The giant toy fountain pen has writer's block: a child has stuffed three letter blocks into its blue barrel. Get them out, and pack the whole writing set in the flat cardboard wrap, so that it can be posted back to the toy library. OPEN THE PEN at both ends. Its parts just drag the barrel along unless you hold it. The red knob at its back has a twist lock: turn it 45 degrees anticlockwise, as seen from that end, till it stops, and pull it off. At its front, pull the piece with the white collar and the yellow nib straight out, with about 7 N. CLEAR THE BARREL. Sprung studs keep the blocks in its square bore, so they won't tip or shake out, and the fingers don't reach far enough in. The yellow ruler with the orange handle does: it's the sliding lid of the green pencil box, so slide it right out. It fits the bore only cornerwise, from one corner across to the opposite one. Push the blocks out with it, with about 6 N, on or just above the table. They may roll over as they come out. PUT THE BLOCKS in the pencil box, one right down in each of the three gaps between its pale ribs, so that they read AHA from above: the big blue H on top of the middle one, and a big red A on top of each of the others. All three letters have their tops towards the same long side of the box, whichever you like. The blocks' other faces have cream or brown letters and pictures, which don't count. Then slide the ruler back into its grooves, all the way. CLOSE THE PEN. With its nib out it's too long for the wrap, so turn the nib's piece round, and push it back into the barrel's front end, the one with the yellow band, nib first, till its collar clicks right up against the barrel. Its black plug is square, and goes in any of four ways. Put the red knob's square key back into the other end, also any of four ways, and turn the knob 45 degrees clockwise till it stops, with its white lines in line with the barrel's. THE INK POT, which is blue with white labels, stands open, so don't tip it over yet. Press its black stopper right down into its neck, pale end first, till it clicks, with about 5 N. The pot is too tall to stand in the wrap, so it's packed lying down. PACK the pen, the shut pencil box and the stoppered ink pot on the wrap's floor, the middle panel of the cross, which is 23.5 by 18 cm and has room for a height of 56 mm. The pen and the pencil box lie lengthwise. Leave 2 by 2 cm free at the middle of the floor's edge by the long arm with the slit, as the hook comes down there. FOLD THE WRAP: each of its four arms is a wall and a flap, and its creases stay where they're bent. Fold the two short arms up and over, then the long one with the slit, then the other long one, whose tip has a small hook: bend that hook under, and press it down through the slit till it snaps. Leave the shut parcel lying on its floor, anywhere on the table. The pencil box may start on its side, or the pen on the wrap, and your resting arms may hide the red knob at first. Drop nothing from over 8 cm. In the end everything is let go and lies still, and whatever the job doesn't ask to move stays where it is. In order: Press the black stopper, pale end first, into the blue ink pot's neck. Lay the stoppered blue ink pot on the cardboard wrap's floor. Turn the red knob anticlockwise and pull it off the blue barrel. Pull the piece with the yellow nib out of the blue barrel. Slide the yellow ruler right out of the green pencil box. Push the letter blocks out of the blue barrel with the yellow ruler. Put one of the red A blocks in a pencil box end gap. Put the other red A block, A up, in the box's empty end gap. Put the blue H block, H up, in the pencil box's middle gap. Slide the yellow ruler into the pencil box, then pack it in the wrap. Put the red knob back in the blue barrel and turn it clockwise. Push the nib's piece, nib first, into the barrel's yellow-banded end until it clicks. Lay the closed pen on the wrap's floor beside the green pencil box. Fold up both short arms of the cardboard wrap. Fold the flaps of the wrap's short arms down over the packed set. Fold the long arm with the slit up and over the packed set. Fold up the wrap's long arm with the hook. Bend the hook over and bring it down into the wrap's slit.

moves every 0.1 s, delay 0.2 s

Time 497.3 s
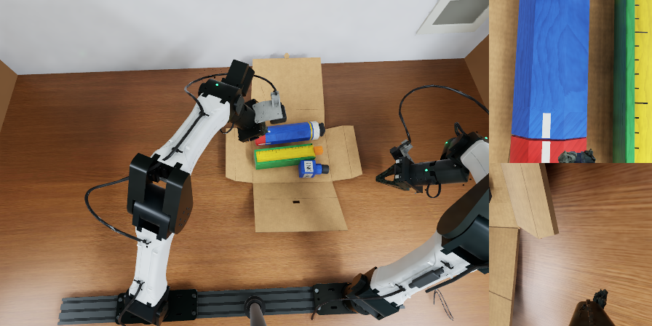C568 R590688311437577514575564484000 L510676341557582508514501401000

R495518510504499504500 L469489470502504486500
R493512506503499504500 L478488480503503489500
R493511502501499505500 L479487481504503489500
R493510503502499504500 L477487478504503488500
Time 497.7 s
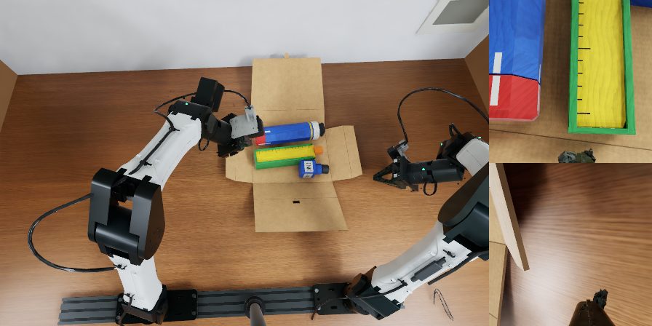C568 R591694312436575515574566485000 L500676330566575507512498401000

R494512504503499504500 L471489473503503487500
R493508503502499504500 L478487484504503489500
R494503502501499504500 L480489483505503489500
R496500501502499503500 L478492478504504487500
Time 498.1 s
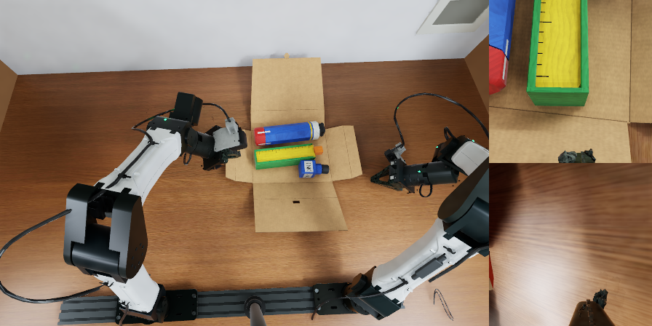C568 R591697312435575514573566485000 L492675322573568506511497401000

R497500501501499502500 L471494471503503486500
R497500501 L478492481504503488500
R497500501 L485504486505503491500
R498500501 L488516490505503492500
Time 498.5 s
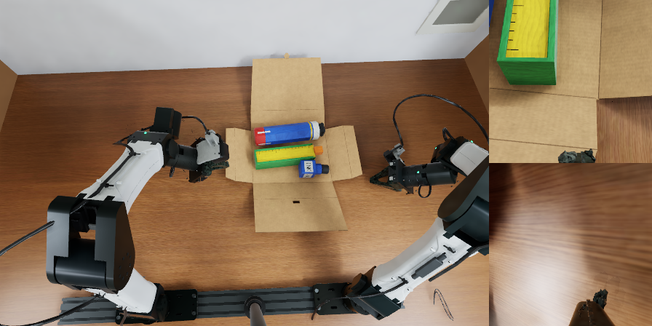C568 R591697312435575514573566485000 L485676314580560505509495401000

R497500501 L486528489502502494500
R498500502 L488522493501501495500
R498500501 L493530497500500496500
R498500502 L496533500501500497500
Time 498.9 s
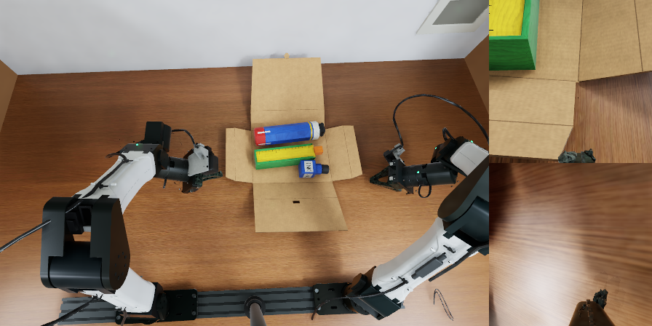C568 R591697312435575514573566485000 L482682310583556504507497400000

R498500502 L496529499498500498500
R498500502 L496527498496499498500
R498500502 L496523502498498498500
R498500502 L496524501497498498500
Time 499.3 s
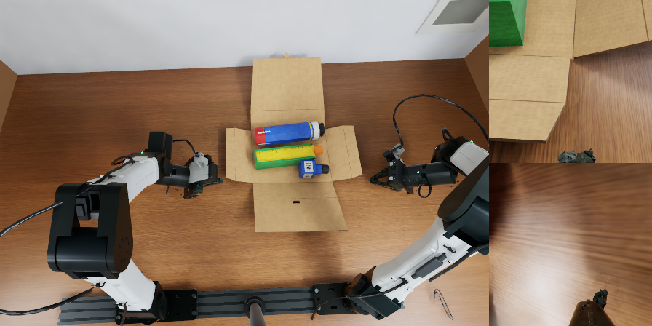C568 R591697312435575514573566485000 L482690309584555504505500400000

R498499502 L496518499496498498500
R498498502 L498515499496499498500
R499498502 L499513499497499498500
R499498502 L500514499497499498500
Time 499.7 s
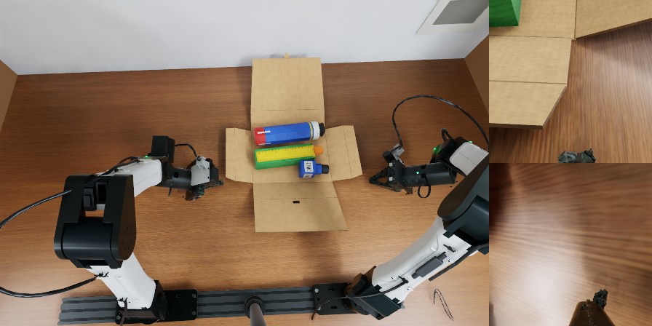C568 R590698312435574514573567485000 L482696309584555504505500400000

R499498502 L500514498497499498500
R499498502 L499511498496499498500
R499498502 L498506499497499498500
R499498502 L498501502499499498500
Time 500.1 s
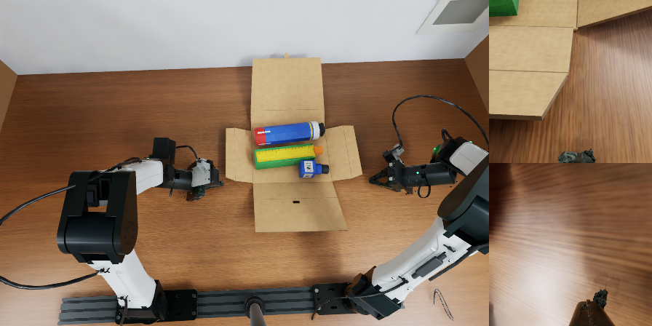C568 R590698312434574514573567486000 L482698309584555505505500400000

R499499501 L498499503
R500499501 L498499502
L498499502
L498499502
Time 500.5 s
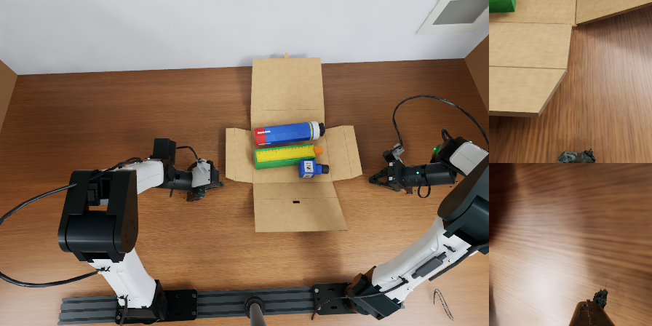C568 R590698313434574515572568486000 L482699309584555504505500400000

L498500502
L498499502
L499500502
L499500502
L498500502
L498500502
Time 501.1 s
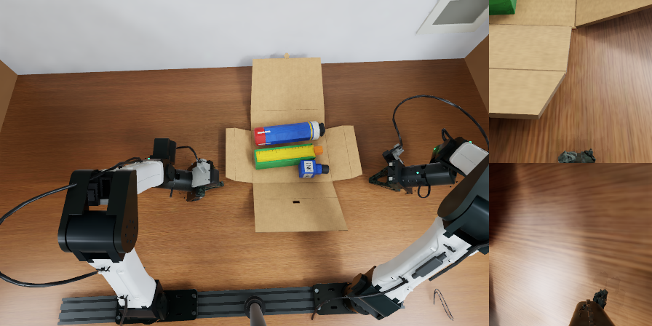C568 R590697313434574515572568486000 L482698309584554504505500400000

L499500502
L499500502
L499500502
L498500502
R496501501500499501500 L498500502
R488503500500498502500 L499500502
R485504500499497503500 L499500502
R488503499499498503500 L499500502
R493503497 L498500502
R496502497 L498500502
R497502497 L499500502
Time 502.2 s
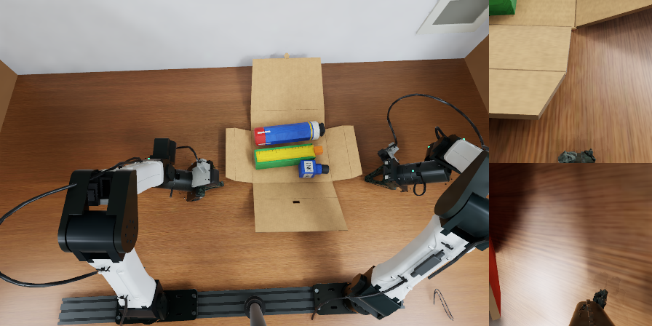C568 R587698314432572513571569488000 L482698309584554504505500400000

R497502497 L499500502
R497502496 L499500502
R497502496 L498500502
R497502496 L498500502
R497502496 L499500502
R497502496 L499500502
R497502496 L499500502
R497502496 L498500502
R498501497 L498500502
L499500502
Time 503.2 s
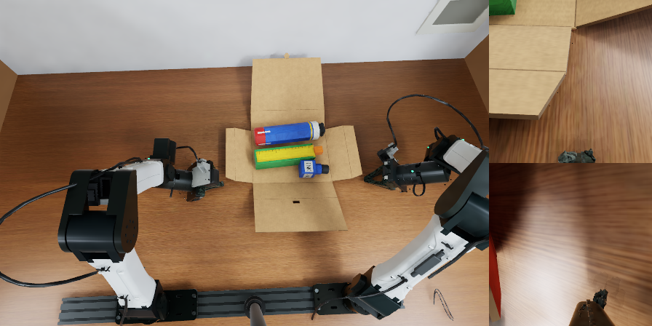C568 R586698313432572513571570487000 L482698309584554504505500400000

L499500502
L499500502
R496500506 L501500509
R493501513 L504501515
R491500519 L506501522
R492500523 L508500526
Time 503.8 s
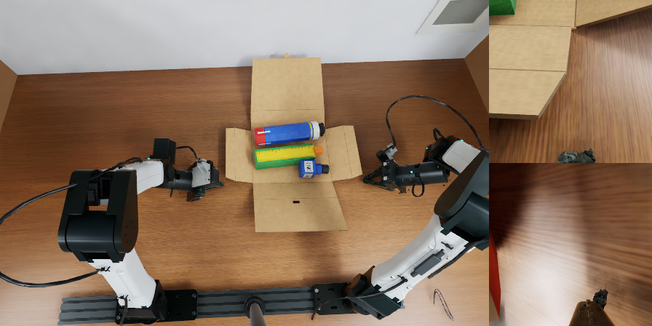C568 R585698313431571511570570488000 L482698310584554505506500400000

R495492524 L511493523
R495484522501502499500 L512487520
R493475518502503499500 L514479516
R491467516502503498500 L515472514
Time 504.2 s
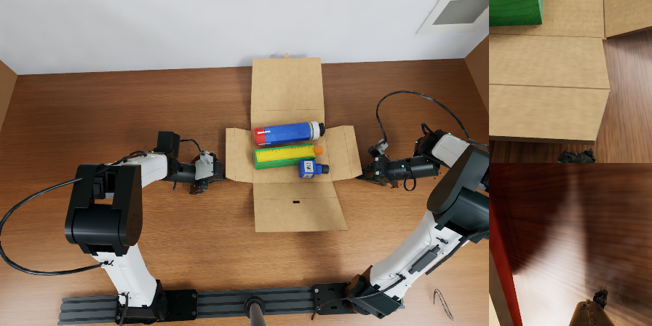C568 R581698317430571510570571488000 L485697315584554504505500400000

R486460514502503498500 L518467514
R482455516504502498500 L522461515
R478458515505502498500 L526462515503499500500
R476462512504503499500 L527466513
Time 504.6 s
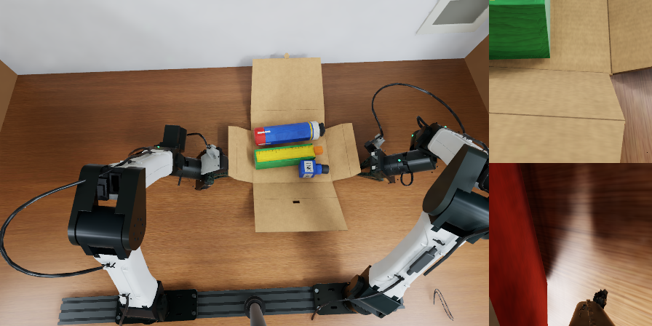C568 R576693319431572508571570488000 L490692317584553503505497400000

R479469509503504500500 L523473512
R482476505502504501500 L518478512502498500500
R486482504501504501500 L514480512503498500500
R488483504502503501500 L512482512504498499500
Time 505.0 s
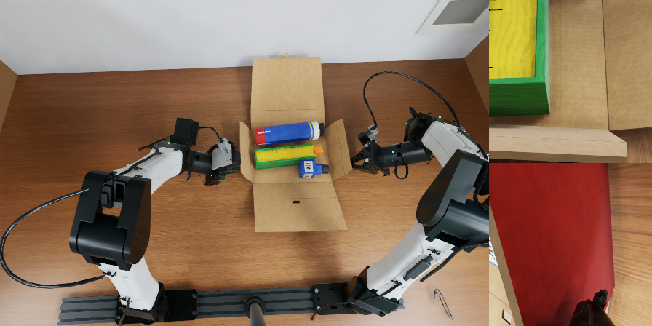C568 R570686321431572509571569489000 L497687317584554501504496400000

R488483504502503501500 L512481512505499499500
R488483504503502501500 L511482511504499499500
R488483504503502501500 L512482510504499500500
R488483504503502501500 L512482511505499499500
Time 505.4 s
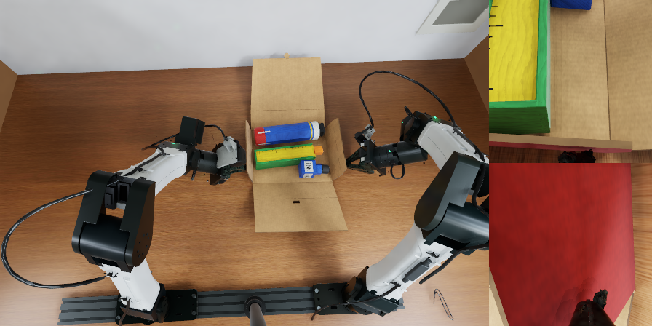C568 R567686321432572509571569487000 L500687317584554502505495400000

R491484504503502501500 L510482511505499499500
R493484504503502501500 L506482510505499499500
R495484504503502501500 L504483510505499499500
R495484504503502501500 L505483510505500499500
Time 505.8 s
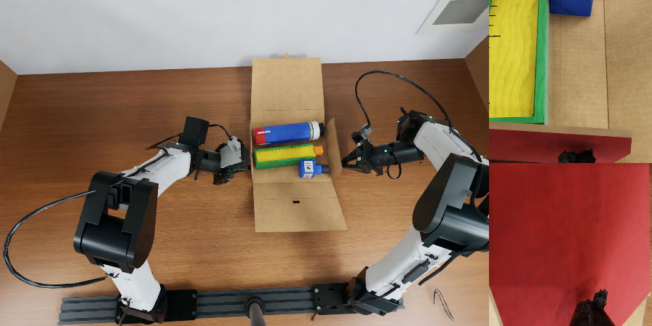C568 R565685321432572509571569487000 L502686318584554502506495400000

R495484504504502501500 L504483510505500499500
R495484504504502501500 L504483510505500499500
R495485504504501501500 L505483510505500499500
R495485504503501501500 L504483510505500499500
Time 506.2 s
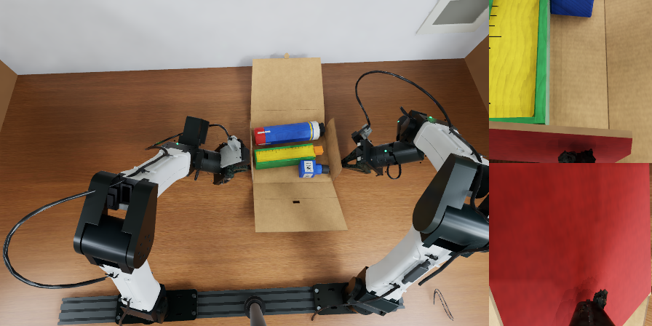C568 R565685321432572509571569486000 L502686318584554502506495400000

R495485504503501501500 L504483510505500499500
R496485504503501501500 L505483510505500499500
R496485505504501501500 L505483510505500499500
R496486505504501501500 L504483510505500499500
R496486505504501501500 L504483510505500499500
R496485505503501501500 L504483510505500499500
R495485504503501501500 L505483510505500499500
R496485505504501501500 L505483510505500499500
R496485505504501501500 L504486508505500499500
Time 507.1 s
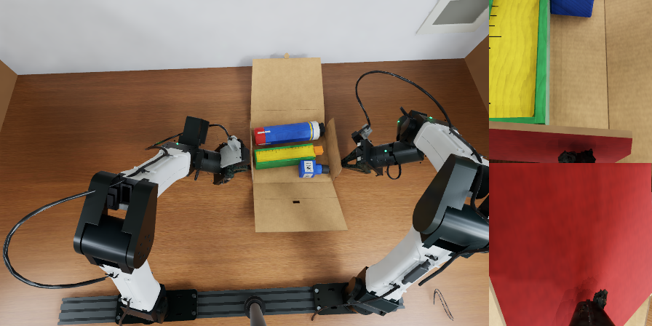C568 R565685321432572509571569486000 L502686318584554502506495400000

R496485505504501501500 L502488507504499500500
R496485505504501501500 L502489507503499500500
R496486505504501501500 L502489507503499500500
R496486505504501501500 L502490507503499500500
